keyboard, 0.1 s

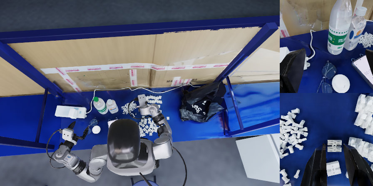R 14 1008 341, -9 89 44, 98 -1 21, 24. L -334 844 174, 30 29 91, 95 -4 -30, 80. Camera 1026, 0 91 40, 100 0 0

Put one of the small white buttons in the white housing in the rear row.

R> r3 x1
